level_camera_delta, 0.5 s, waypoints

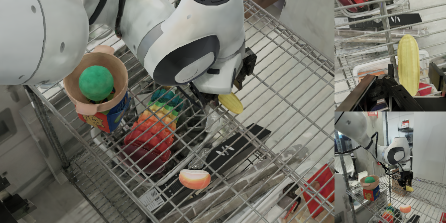R 122 811 518, 17 98 11, 82 -21 53, 55. Camera 842, 0 86 50, 100 0 0

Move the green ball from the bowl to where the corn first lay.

R405407487488449502499
